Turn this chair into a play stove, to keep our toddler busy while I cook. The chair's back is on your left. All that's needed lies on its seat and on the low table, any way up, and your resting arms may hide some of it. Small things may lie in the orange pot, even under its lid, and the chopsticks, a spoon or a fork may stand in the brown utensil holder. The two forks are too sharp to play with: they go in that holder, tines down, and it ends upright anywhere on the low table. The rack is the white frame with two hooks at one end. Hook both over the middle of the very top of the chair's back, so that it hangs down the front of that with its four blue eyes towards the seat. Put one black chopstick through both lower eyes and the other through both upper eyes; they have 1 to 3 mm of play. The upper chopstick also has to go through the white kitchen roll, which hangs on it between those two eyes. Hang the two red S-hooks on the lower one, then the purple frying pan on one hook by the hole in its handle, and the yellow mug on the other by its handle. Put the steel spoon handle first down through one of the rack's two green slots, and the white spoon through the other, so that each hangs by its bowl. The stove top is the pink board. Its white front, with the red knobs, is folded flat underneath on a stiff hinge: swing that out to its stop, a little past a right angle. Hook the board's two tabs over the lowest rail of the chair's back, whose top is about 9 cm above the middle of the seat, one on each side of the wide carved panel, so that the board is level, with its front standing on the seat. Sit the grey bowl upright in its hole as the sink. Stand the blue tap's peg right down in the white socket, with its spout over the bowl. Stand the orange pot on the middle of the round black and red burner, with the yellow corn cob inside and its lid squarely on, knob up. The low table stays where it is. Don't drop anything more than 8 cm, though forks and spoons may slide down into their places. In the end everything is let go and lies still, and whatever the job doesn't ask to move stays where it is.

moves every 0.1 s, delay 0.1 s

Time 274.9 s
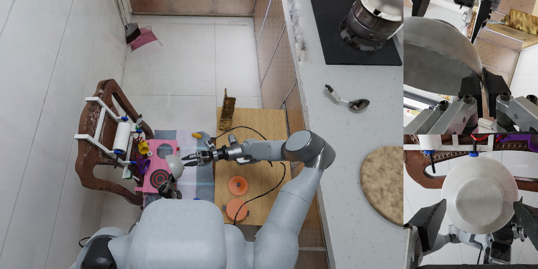C567 R483768331402506479507600497074e589685313 L476780328541493591536593491004e385744206

hold
hold
hold
R512500502 L497503503498499504497
R525499505 L495506507496499508497
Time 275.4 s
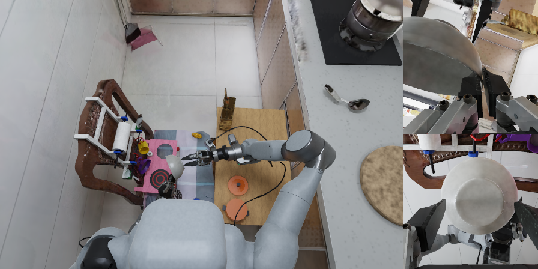C567 R484768331403506479507600497075e589684313 L476781328540494591535593490004e384744206

R534506501504498496500 L492507510494499511497
R535512495508495493500 L490508511494499513497
R526509495507496495500e514495490 L493504508496499510497
R523512492508495493500e515494489 L492505509495499511497
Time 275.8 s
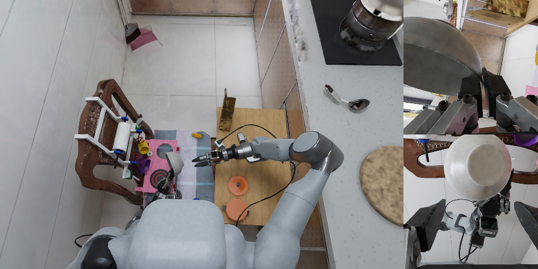C567 R496770330404513475512599504075e593681310 L473785332538508592521596483004e381741208

R524516485511493490500 L490509512493499514497
R515509490508495494500 L493502510497499509497
R516510488508494494494 L494501510497499509497
R523517482511492491494 L491509512493499514497
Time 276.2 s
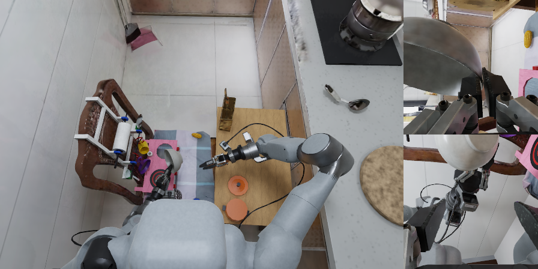C567 R504775326408526470521596518075e598678306 L469789336534522591506597475004e378740211

R517511489508495493495 L494502510496500510497
R517510488508495493495 L495501510497499509497e505507501
R522516483511492491500 L491510511494499514497e509511502
R517510488507495493500e510492489 L492504511496498509497
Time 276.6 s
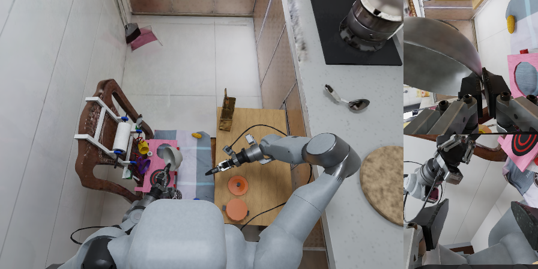C567 R512781320415540466529589534069e599673304 L466793339528536589489593466004e378741214

R517511487507495493500e511492488 L492501512497498509497
R521514484511493492500 L491509512494499513497
R515509488508495494500 L495503510496500509497e513514500
R516510487508495493494 L495502511496499510497e519519498
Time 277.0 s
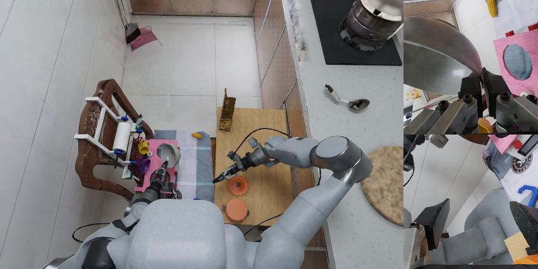C567 R520786316423554466535581547067e603668300 L462796343520546586476588459004e379745219

R522516483511492491494 L489510511493497513497
R516510486507495494495 L493503512497499509497
R516510486507495494495e509493487 L494503512497499509497e515516509
R523515484511492491500e511490484 L490511511493499514497e521522513
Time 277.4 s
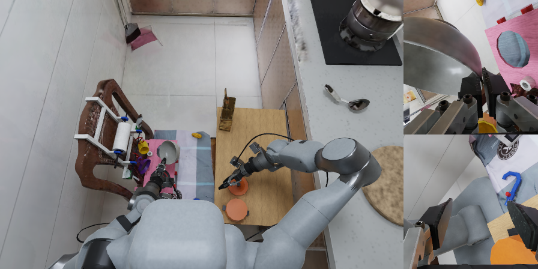C567 R527791311431565467538570560061e605664296 L459799347511555583464580452004e385751221

R516510487507495494500 L493506511495498509497
R515509486507495494500 L493504513496499510497
R523515484511492490500 L490510512494499514497
R515510486507495493500 L494505511496499509497e513513517
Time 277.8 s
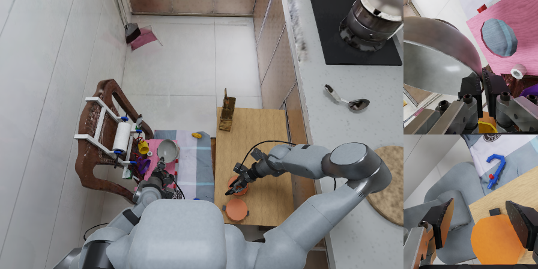C567 R536797306442577471540557572058e608661291 L455803350499563578452568444004e391758227

R514509485507495494494e507495487 L495506511496499509497e515513519
R523515483511492491494e510494484 L489511511493498514497
R515510485507495494495 L493507511496499510497
R513509485507495494495 L495506512496499510497
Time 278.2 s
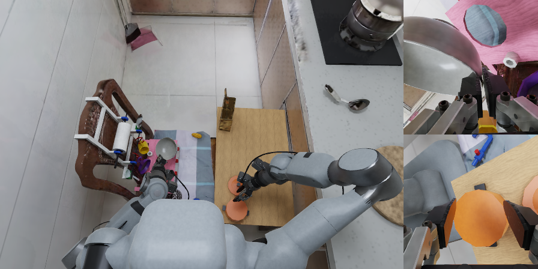C567 R543802301454586477538542582054e611657286 L452806354487568572444555438004e396763237

R522515485511492491500 L489511511493499514497
R515510484507495494500 L494507511496499510497
R515510483507495494500e511503484 L492507511496499510497e519509516
R521514485510493492500e514505481 L490511510493499513497e525511517
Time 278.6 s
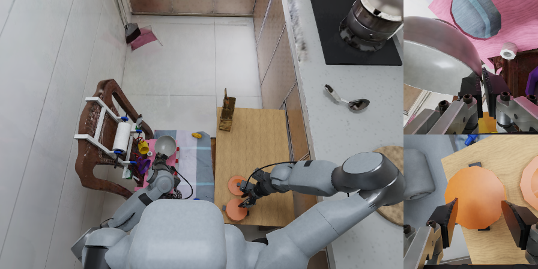C567 R551806296464592485535528590050e612656283 L449809358476570567437541434004e401766245

R513510484506495495500 L492508510495498510497
R511508487505496495494 L495505508497499506497
R514509490507495494494 L496505505497499505497
R513508487506496495500e512508484 L496504504498499505497e518507499
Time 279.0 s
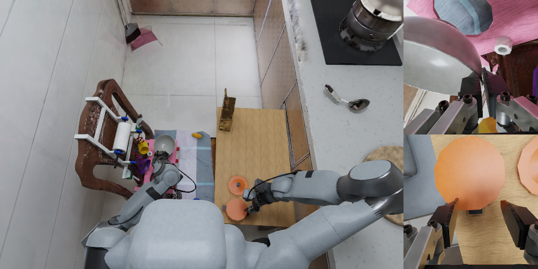C567 R557811292473596494529514595047e616657278 L446812361466571562434529431004e408769250

R510507489504497496500e514510481 L497502504499500504497e519508494
R505505493503498498500 L497504500498499502497
R505503495503498498500 L496503500
R506504494502498498500
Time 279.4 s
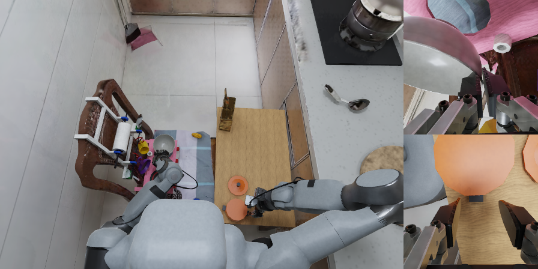C567 R561813289479598499526507596044e620659273 L445813362463571560433524430004e414771250

R505504495502498498500e508507489 Le510504492
R505503496502499498500e509508486 Le512505490
R503502496502499498500 L500502498
R504503497502498498500 L498501499
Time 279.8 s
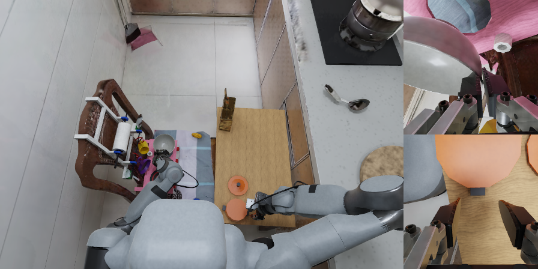C567 R563814288481598502524503597044e622661270 L445813362462571560433524430004e417772248

R503503496
R502502497e505505492 Le505502494
Re505504492 Le505502494
hold
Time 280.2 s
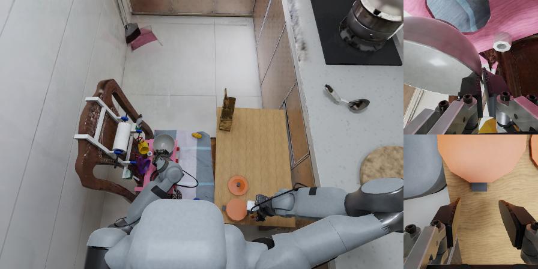C567 R564815286482598503523502597044e623662269 L445813362462570560433524430004e418772247

hold
hold
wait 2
L499508499499498500497
L497515499498496499497
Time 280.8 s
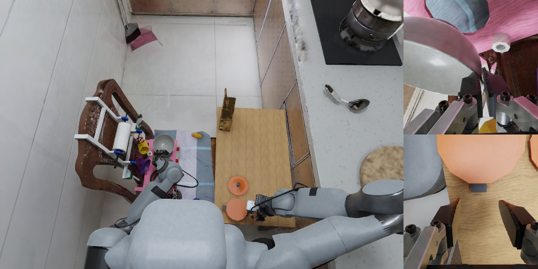C567 R564815287482598503523501597044e623663268 L445814362462571560433524429004e418773247

L497520499498496499497
L497519500499497499497
L499512500
L499511499
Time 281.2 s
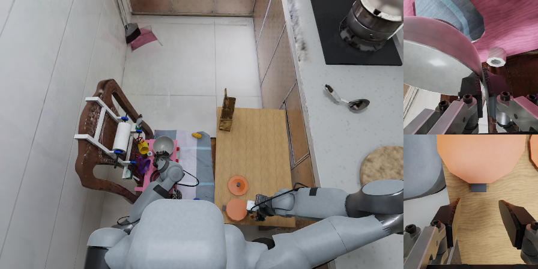C567 R564815287482598503523501597044e623663268 L444820362460572557437523426004e420773246

L500512500
L500513499
L500508499
L500507499
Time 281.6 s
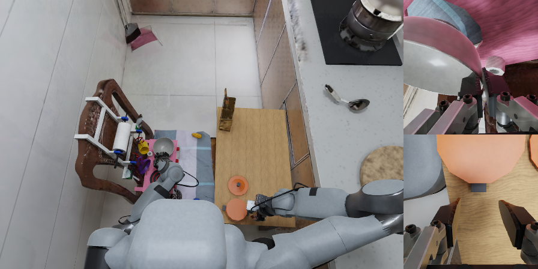C567 R564815287482598503523501597044e623663268 L443824362460572556437523426004e421773246

L500507499
L500508499
L501508499
L501509500
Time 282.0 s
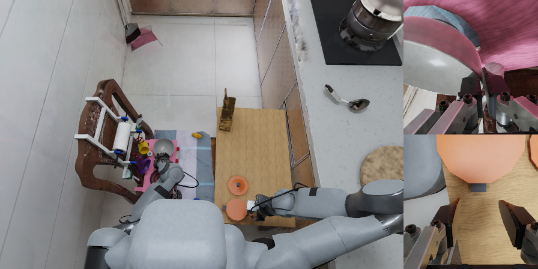C567 R564815287482598503523501597044e623663268 L443827362460572556437523426004e421773246

L501506499
L500502499499500500517
L501500500500500500517
L501500500500500500514
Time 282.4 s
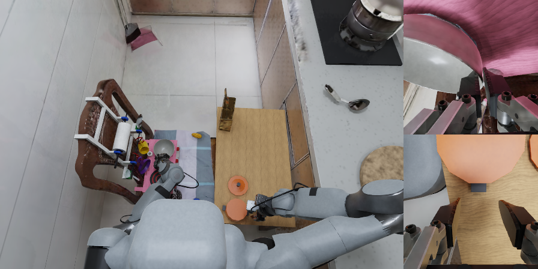C567 R564815287482598503523501597044e623663268 L443829361460572556437523426011e421773246

L501500500500500500505
hold
hold
hold
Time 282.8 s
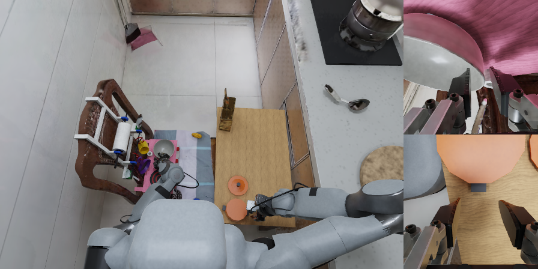C567 R564815287482598503523501597044e623663268 L444829362460572556437523426020e421773245

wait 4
R499509500501499499500 L502494496501500500500
R497518501 L505488492503501500500
R495527500500499500500 L508482489504502500500
R495531501e502533514 L508481486504502500500
R497520500e501522508 L506487492503501500500
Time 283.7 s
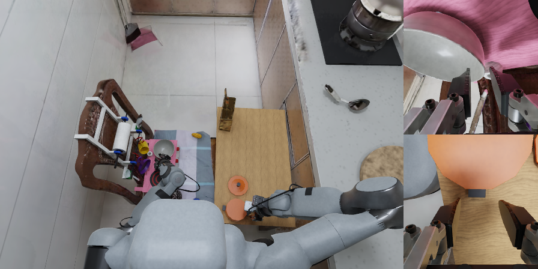C567 R563823288483599504521500598044e623670272 L446824359460570560436526428020e420773243

R498515499 L505490492502501500500
R497516501500499500500 L505488491503501500500
R497517499 L504491493
R497515499 L501497496
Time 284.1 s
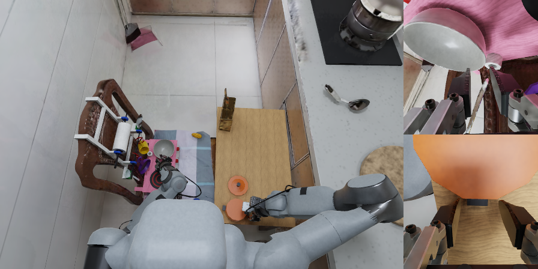C567 R562829288483599504520500598044e623677276 L448819356461567563435528430020e419773240

R499509499500500500460
R500504499500500500460 Le504501496
R500501500500501500467 Le504501496
R499501500500501500477
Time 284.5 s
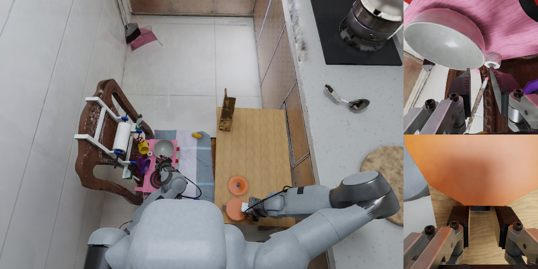C567 R562832288483599503520500598024e622680278 L448818355461567563435528430020e419773239

R500500500500500500477
R500500500500500500477
R500496499
R500492499
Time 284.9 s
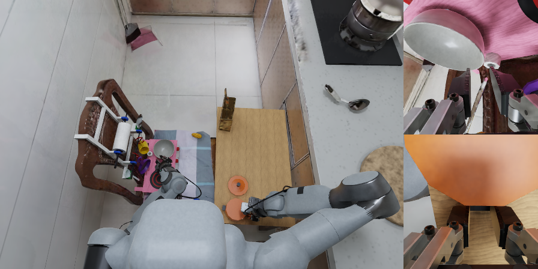C567 R562832288484599503520500598024e622679278 L448818355461567563435529430020e420773238

R499490498
R498493498
R498495498
R499495497
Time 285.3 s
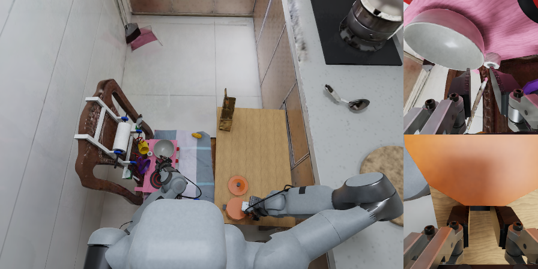C567 R562829289484599504520500598024e623677277 L448818355461567563435529430020e420773238

R499494497 Le505501497
R499493497 Le506501497
R498493498
R498496498
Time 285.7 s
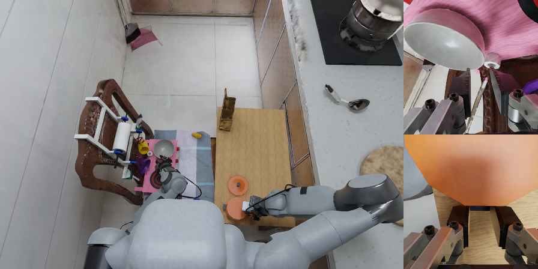C567 R562827288484599504520500598024e623675275 L448818355461567563435529430020e421773237

R498498498
R499499497
R499500497
R499500497
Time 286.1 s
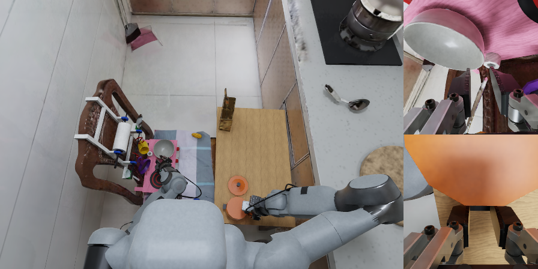C567 R562826289484599504520500598024e623675275 L448818355461567563435529430020e421773237

R499500497
R499500497
R499500497
R499500497
R499500498
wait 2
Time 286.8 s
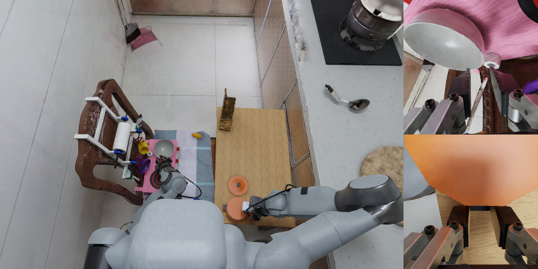C567 R562826288484599503520500598024e623675274 L448818355461567563435529430020e420773236

hold
R492496503499500504490 L503495497502501496500
R484492507498500508490 L505490494504502493500
R478488515497501511490 L505484489506503489500
R474486520496501513490 L507480487507504487500
R482490518498501510490 L504484489505503491500
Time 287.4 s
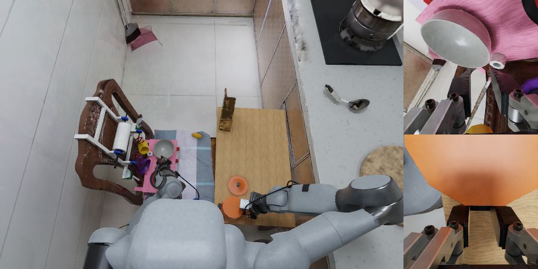C567 R553823289470595498520508598024e623674274 L451814353472567569436541435020e416771230

R483490518498501510490e502505498 L504483489505503491500
R476488515496501513490 L507481488507504488500
R481490517498501510490 L504484489506503490500
R481491516498501509490 L503485488505503490500
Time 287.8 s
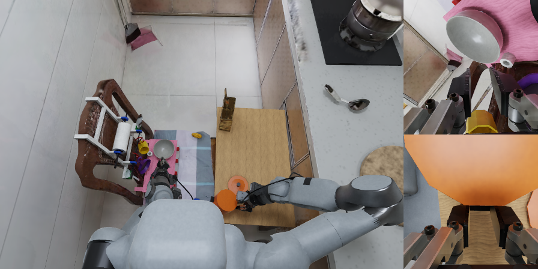C567 R544818295455589494519516597024e623675274 L454807349486563576440556442020e408766220

R474487516496501513490 L506481488507503488500
R480490514497501510490 L503485489505502491500
R482492515498501509490e499511505 L504486488504503491500e480481482
R474488515496500513490e498515508 L506481489507504488500
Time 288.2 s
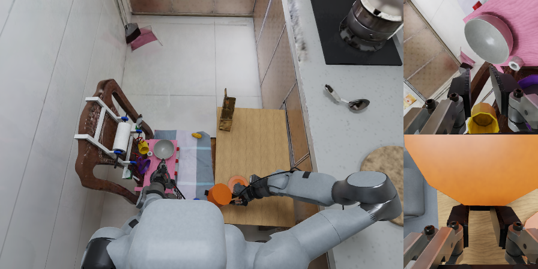C567 R535813299442581490517524596024e622678277 L456800345498558581447569450020e402760211

R480490515497501510490 L503486490505503491500
R481491516498501510490 L502487488504503491505
R474487515496501513490 L506481488507504488505
R480491514497500510490 L503486489505503492500
